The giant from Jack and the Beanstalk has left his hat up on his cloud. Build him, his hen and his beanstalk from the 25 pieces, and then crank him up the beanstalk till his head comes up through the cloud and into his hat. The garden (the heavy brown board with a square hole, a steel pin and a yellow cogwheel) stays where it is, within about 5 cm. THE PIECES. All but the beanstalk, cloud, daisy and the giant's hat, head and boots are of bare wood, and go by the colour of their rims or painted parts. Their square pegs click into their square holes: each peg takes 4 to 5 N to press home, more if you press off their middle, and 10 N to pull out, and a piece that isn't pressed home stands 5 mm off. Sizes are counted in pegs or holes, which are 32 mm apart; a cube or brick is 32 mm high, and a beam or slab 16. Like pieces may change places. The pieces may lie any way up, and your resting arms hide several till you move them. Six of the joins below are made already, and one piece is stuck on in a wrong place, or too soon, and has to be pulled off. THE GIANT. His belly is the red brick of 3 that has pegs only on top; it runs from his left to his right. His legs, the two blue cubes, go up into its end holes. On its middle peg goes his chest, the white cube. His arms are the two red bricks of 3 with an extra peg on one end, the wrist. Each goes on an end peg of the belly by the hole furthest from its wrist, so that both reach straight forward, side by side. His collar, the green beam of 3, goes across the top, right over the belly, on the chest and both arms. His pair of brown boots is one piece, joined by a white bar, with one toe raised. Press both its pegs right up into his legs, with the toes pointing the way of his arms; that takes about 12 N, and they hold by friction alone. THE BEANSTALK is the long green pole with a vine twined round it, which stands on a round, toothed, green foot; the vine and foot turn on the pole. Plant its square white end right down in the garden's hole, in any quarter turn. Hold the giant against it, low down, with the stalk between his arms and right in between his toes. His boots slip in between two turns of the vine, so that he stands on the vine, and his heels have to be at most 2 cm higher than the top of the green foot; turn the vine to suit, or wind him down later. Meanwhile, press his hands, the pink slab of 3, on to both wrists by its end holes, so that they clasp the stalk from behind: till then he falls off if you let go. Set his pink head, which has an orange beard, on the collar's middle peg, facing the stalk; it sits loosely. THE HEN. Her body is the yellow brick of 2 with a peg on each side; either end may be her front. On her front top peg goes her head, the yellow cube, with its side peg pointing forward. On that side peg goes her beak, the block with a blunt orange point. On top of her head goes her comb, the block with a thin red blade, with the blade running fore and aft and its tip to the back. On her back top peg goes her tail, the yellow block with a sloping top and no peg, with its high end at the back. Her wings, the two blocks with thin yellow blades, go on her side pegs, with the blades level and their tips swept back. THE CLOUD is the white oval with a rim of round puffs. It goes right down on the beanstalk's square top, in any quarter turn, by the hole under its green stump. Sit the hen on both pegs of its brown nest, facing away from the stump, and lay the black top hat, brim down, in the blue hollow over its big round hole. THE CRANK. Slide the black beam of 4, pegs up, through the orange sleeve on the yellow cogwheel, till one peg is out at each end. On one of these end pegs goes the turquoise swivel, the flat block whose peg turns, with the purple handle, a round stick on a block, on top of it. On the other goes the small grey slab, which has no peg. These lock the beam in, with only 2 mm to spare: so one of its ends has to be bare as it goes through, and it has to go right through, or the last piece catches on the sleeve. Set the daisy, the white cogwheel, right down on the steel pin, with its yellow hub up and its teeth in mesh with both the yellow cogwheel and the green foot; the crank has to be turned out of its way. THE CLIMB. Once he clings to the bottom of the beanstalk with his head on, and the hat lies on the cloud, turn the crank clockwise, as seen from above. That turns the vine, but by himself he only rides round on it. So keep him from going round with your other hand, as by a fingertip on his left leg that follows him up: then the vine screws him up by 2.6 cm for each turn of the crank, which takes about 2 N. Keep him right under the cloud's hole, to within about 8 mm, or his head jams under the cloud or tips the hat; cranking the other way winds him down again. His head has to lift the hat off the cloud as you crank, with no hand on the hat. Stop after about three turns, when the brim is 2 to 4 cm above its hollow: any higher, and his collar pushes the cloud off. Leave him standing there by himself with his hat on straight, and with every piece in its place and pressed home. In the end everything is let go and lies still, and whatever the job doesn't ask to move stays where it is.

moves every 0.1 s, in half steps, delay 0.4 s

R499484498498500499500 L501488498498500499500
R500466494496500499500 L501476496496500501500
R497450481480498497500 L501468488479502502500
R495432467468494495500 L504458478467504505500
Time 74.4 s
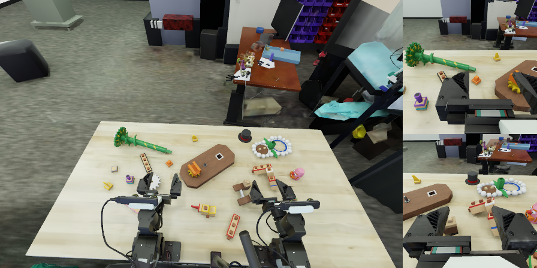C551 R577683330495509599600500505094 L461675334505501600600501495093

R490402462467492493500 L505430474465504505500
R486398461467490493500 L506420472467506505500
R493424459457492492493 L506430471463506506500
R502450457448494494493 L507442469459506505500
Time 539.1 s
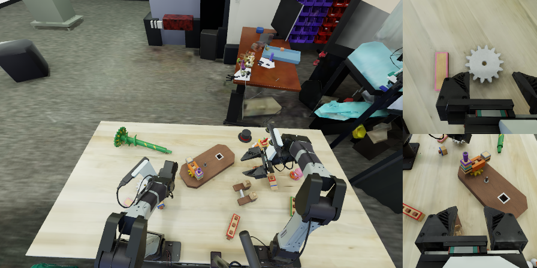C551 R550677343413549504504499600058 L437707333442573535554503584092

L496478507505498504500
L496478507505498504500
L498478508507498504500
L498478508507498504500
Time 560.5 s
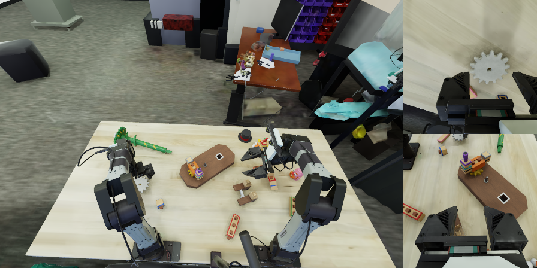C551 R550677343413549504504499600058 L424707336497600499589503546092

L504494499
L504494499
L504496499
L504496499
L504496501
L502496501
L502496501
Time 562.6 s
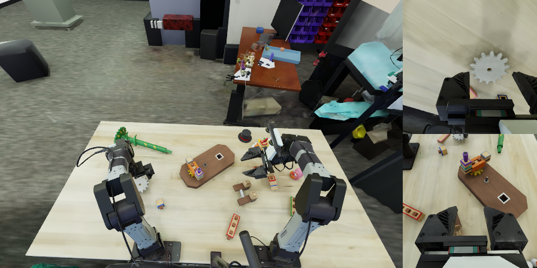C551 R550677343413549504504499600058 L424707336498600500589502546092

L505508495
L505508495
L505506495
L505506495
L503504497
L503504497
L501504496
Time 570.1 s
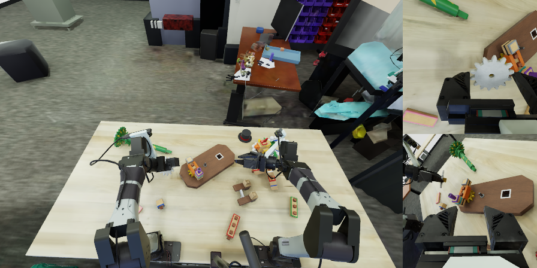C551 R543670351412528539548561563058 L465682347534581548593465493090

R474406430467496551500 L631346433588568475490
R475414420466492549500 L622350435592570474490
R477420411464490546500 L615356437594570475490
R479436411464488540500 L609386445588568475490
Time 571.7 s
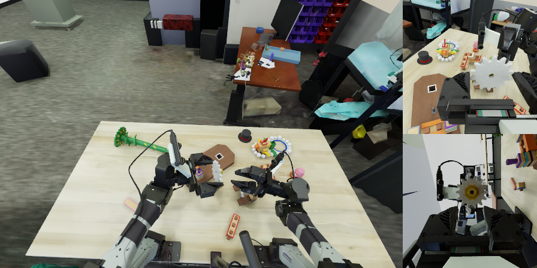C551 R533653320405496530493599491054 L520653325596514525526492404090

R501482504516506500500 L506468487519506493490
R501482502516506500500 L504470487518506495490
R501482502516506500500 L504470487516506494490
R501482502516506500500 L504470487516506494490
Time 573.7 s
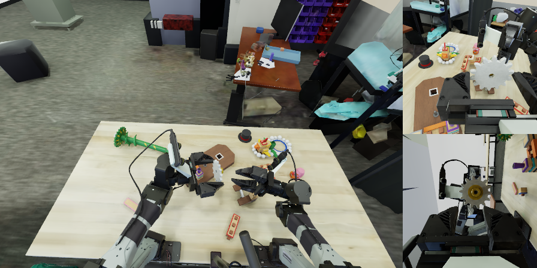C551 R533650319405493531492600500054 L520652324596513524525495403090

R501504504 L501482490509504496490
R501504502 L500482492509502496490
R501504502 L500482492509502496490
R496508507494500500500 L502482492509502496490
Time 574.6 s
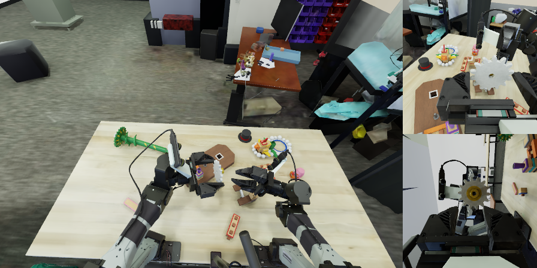C551 R532650319405493531492600500054 L520651324597511523523497403090

R493506517 L500482494507502496490
R497500512 L500482494507502496490
R500494508 L502484494507500498490
R502496507 L502484494507500498490
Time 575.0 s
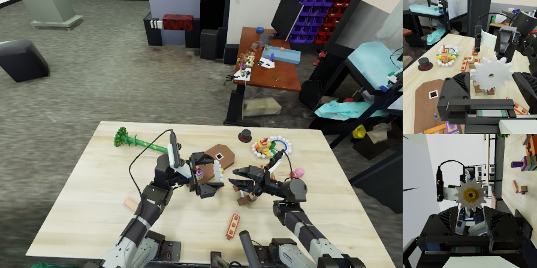C551 R530652321405493529492600496054 L520651324597511523523497403090

R500496506 L500484494507500498490
R500496506 L500484494507500498490
R500496506 L500484494507500498490
R500496506 L500484494507500498490
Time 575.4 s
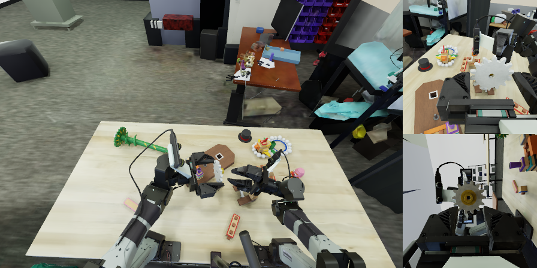C551 R529653321405493530491599494054 L520651324597511523523497403090

R500496506 L500484494507500498490
R500496506 L501486496507500498490
R501496504 L501492498
R501494504 L501496502
R501494502 L499496502
R501494502
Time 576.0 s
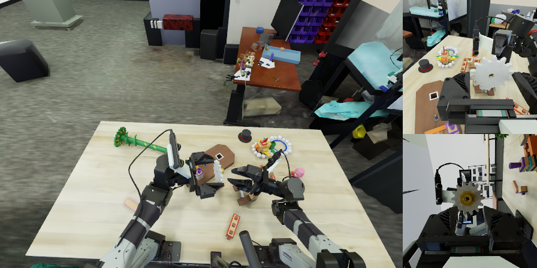C551 R529653322405493530491599494054 L520649323597510523523499403090

R501494502
R501494502
R501494502
R501494502
R499494502
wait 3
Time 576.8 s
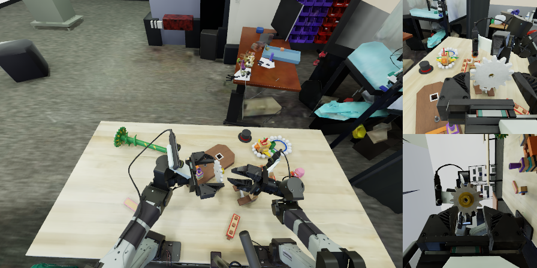C551 R529653322405493530491599494054 L520649323597509522523500403090

hold
hold
R494496500502500501500
R488492499504500499500
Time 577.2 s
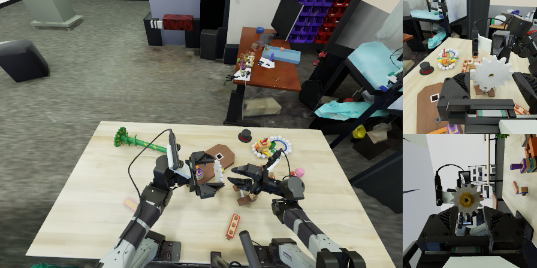C551 R529652322405493530491599495054 L520648323597509523523501403090

R481486509507508498500
R478484519507512498500
R481484522509516498500
R483492518507512498500
R484498512503506497500
R482498503
R484496500505500497500
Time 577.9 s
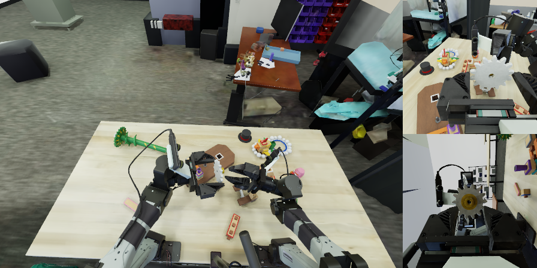C551 R526650323405492531491600497054 L520648323597509523523501403090

R488498497
R489498495504498499500
R485498494504496499500
R485496494504494499500
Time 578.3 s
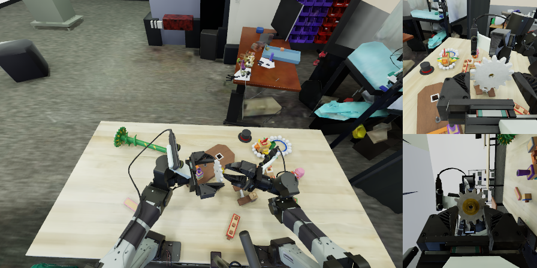C551 R523649325406493534492600498054 L520648323597509523523501403090

R491498495504496499500
hold
R499498498
R499498498
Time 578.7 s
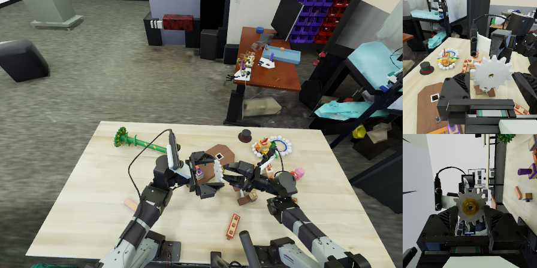C551 R521649324406493532492600498054 L520648323597509523523501403090

R499498498
R499498498506498500500
R499498498506498500500
R499498496
R499496496
R499496496
R499496496
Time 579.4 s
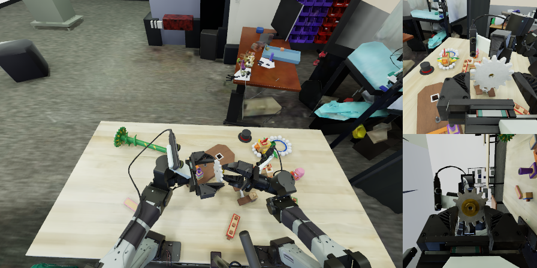C551 R520649324405493532492600498054 L520648323597509523523501403090

R500498494
R499498496
R499498496
R499498496
R499500496
R499500496
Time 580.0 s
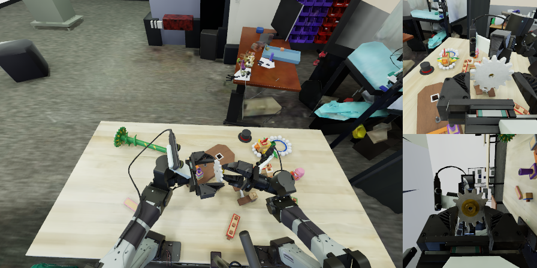C551 R520649324405493532492600499054 L520648323597509523523501403090

R499500496
R499500496
R499500496
R499500496
R499500496
R499500496
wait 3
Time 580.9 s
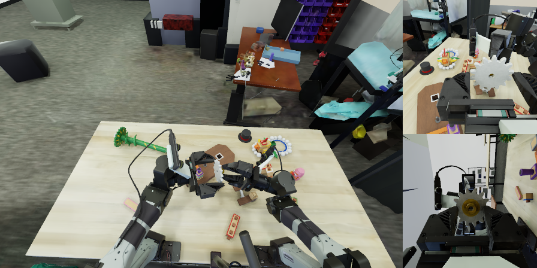C551 R520649324405492531492600500054 L520648323597509523523501403090

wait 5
R500500500500500500460
R500500500500500500460
R500502500500500500466
R500500500500500500479
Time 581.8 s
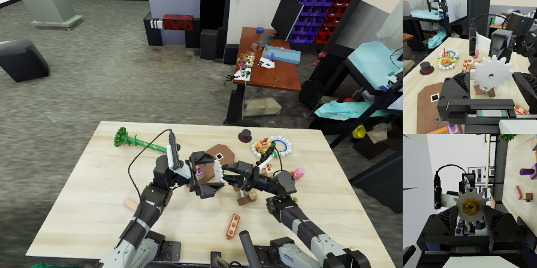C551 R520649324405492531492600501054 L520649323597509523523501403090

R500500500500500500479
R500500500500500500479
hold
hold
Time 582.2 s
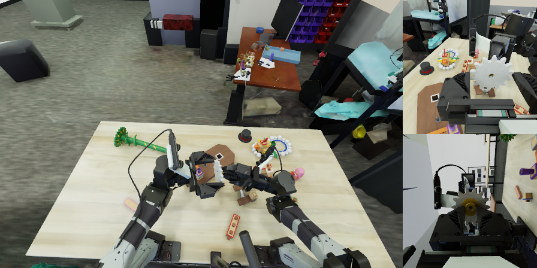C551 R520649324405493531492600500022 L520648323597509523523501403090

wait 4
L500500500500500500514
hold
hold
hold
L501502496500502500500
L500502492498504499500
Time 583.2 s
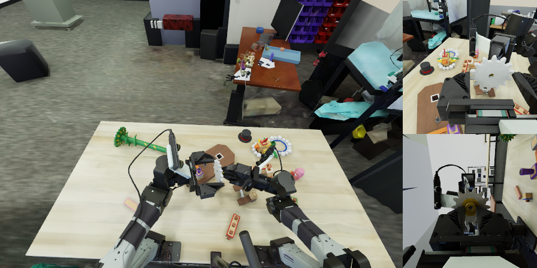C551 R520649324405493531492600500022 L520648323597509523523501403091

L497504487496508501500
L495504480496510501500
L487506471494514500500
L479504465494516498500
R503498505 L471500469496512499500
R503498505 L472498475500508500500
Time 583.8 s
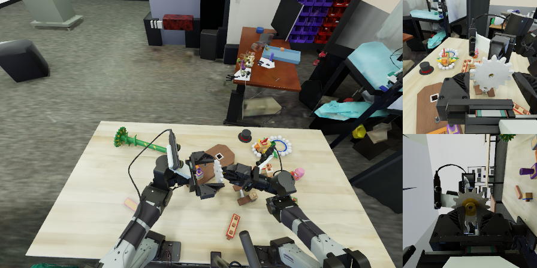C551 R520649324405493530492600500022 L520649322597509522522500403092

R503498505 L476500483
L480500490500504500500
L483498495502502501500
L484494498504500499500
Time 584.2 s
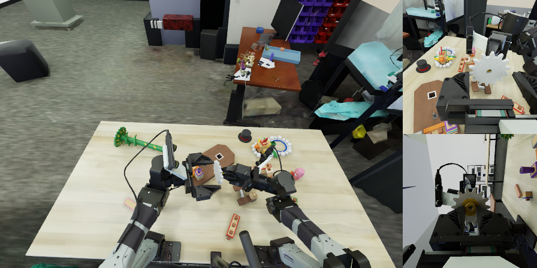C551 R520649323405493529492600500022 L517649320598509520520498402092

L484490500506498500500
L485490502506498500500
L489492501
L494494498
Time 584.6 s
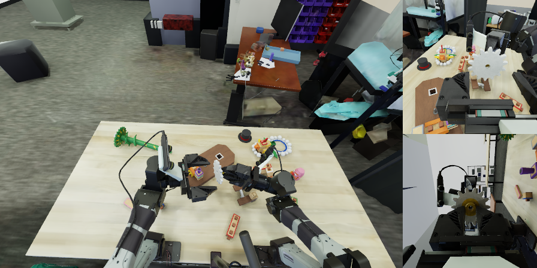C551 R520649323405493530492600500022 L513649320597510521521498402092

L497494497
L499494496
L499494498
L499492498
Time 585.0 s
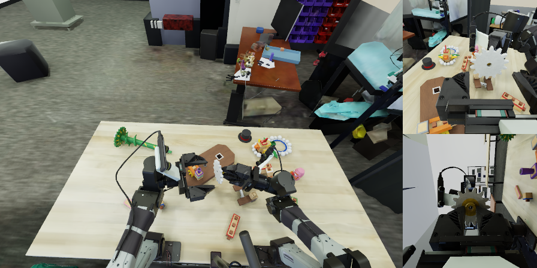C551 R520649324405493530492600500022 L511648321597509523523499403092

L499492498
L499492498
L499492498
L499492498
L499492498
L501492498
L500494500
L500494500
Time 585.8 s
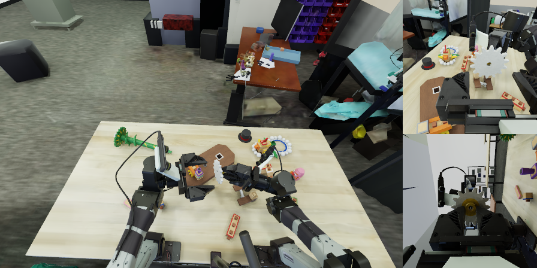C551 R520649324405493530492600501022 L511648320597509523523499403092

L500494500
L499494502
L499494502
L499494502
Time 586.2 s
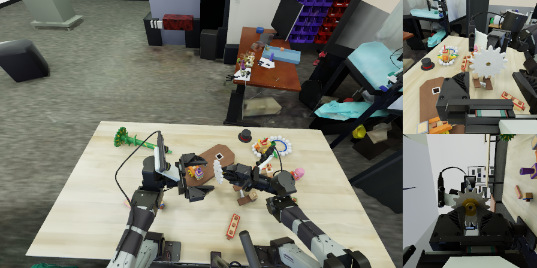C551 R520649324405493530492600500022 L511648320597509522522500402092

L499494502
L499494502
L499494502
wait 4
R498498516505502495490 L492502500
R493496531510504493490 L482500499
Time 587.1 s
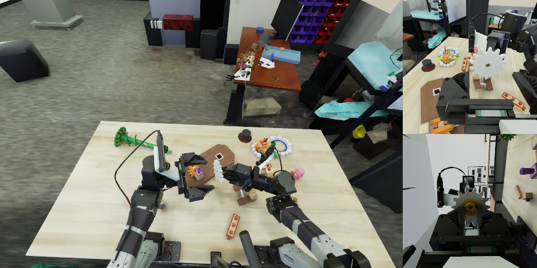C551 R520649324405493530492600500022 L511647320597509522522501402092

R490522574516510471490 L463528514478490506500
R485554614519518453490 L450556530457482511500
R480566629527516441490 L443580555440476514500
R478572625532510436490 L439598568429474515500
R477574606535500433490 L436610567424474518500
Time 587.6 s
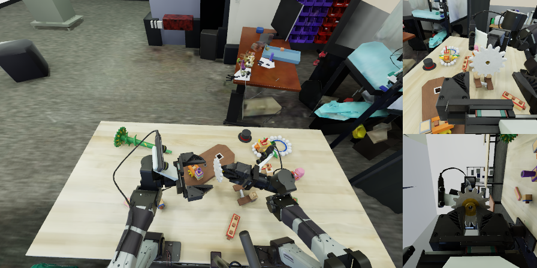C551 R520647326405493531494600504022 L509647321597509524524500403092

R478574592540492432490 L431614562422474520500
R478580577540484430490 L427614546422478520500
R481586567540476430490 L424614535420480517500
R483592553538468430490 L422608528428484513500
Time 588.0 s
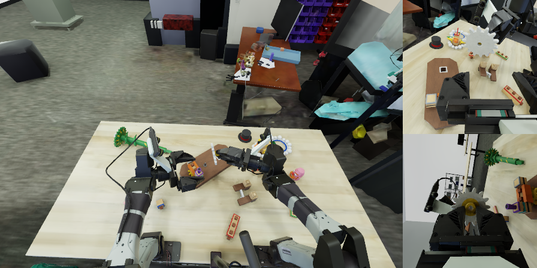C551 R517649346409511539519596519022 L499656332592522532537477410092

R489596540536462429490 L425598525436488507500
R491600524534454431490 L442574515451492503500
R494600513532446430490 L460554508465496500500
R499602498529438433490 L486530492477500500500
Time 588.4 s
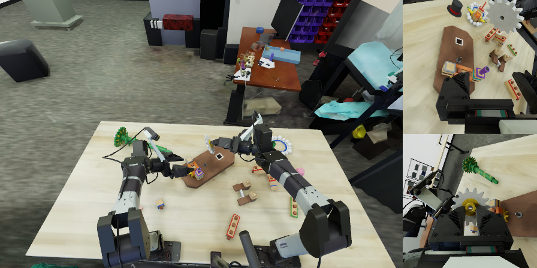C551 R513654362413531540546578541022 L486671344585541532551450430092

R502606486527432435490 L498516485485502500500
R507608467521426439490 L503512482488502499500
R510608455519420441490 L505510483490502499500
R514604442515414446490 L504510487490502499500
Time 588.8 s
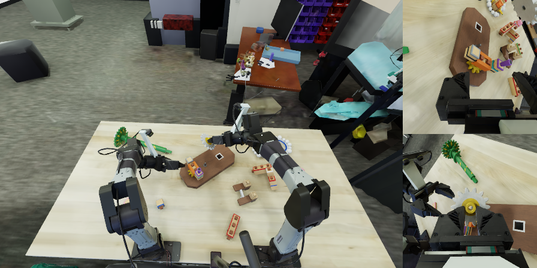C551 R511662371420551533558549565022 L476682351582549528556437446092

R519600433510410451490 L504510487490500499500
R512590441513410460490 L504510487490500497500
R507584454515412467490 L504510487490500497500
R497580468515424477490 L504510487490500497500
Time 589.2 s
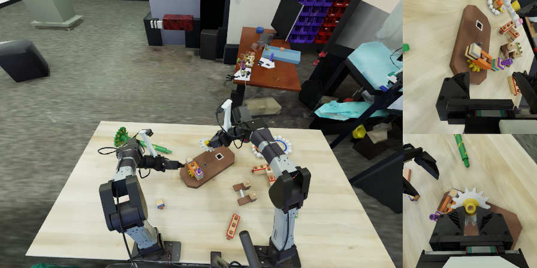C551 R511672372430569520543518588022 L475683350583550526556437446092

R488576476514436487490 L504510487490500497500
R493582465498456491490 L504510487490500497500
R500584456488472492490 L504510487490500497500
R503580453479484494490 L503510488490500497500
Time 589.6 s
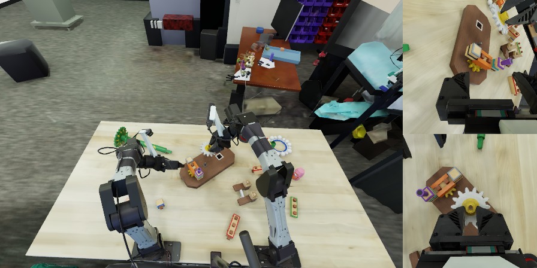C551 R512680371441580506506497600022 L475683350582550526556437446092

R504562455478490496490 L503510488492500498500
R497528466485494500490 L502510492494500498500
R494514471489494503490 L502508492
R494510469487496503490 L502508492
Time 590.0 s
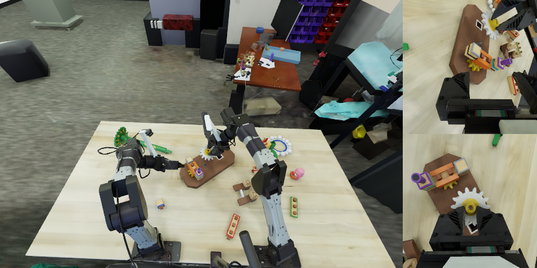C551 R512690369445584499485492599022 L476683350583550526555436447092

R495508467487496503490 L502510492
R495508467487496503490 L502510492
R497508468487496503490 L502510492
R495508467487496503490 L502510492
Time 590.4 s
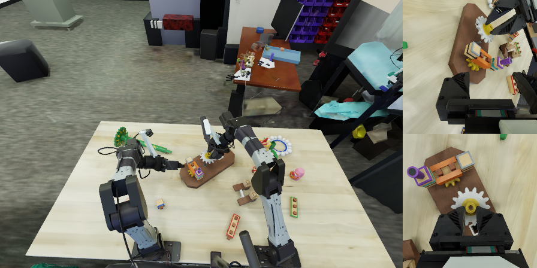C551 R512694368446584497483493598022 L476683349583550526555435447092

R497506468485498502490 L502510492
R497506466485498502490 L502508494
R497506466485498502490 L501506496
R495506465485498502490
R497506466485498502490
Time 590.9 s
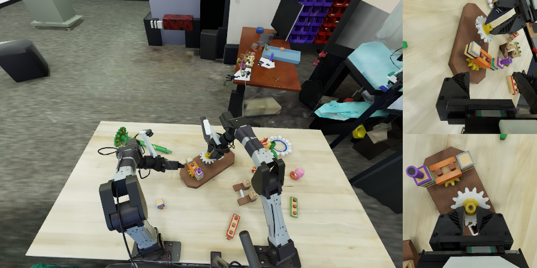C551 R512694368446584497483493598022 L476683349583550525555435448092

R497506466485498502490
R497506466485498502490
R497506466485498502490
R497506466485498502490
R497504468487498503490
R493498473489498503490
R492492483495498505490
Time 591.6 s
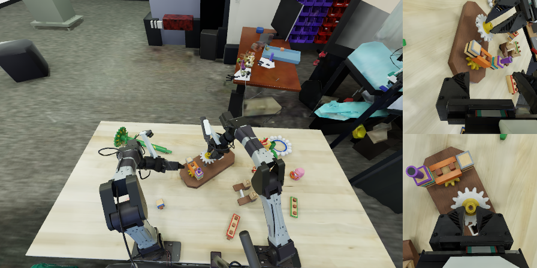C551 R512694368446584497483493598022 L476684349583550525555434448092

R491488489
R490488491
R492488492
R492488492
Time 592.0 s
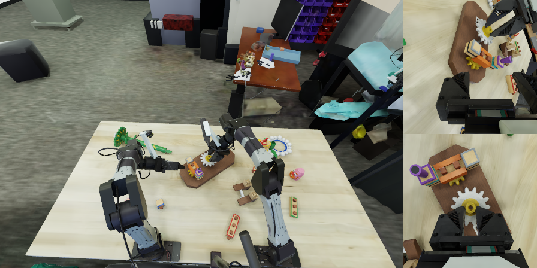C551 R513697365447585492483498598022 L476684349583550525555434449092

R491486493
R491484493
R491484495
R491484495
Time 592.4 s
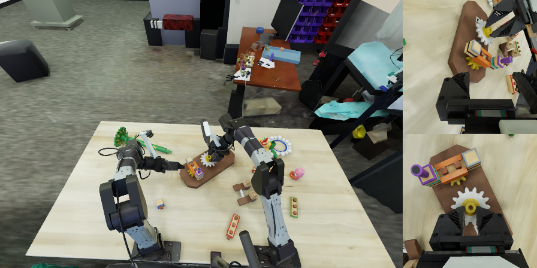C551 R513697365448585492482499598022 L476684349583550525555434449092

R486486492
R482490489501498504490
R479494488
R477496487
R478496490501500502490
R481496493
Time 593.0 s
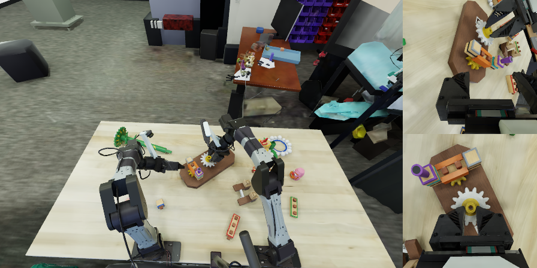C551 R513697364448585491482499598022 L476684349583550525555434449092

R482494497
R485496496
R488494499
R491492502
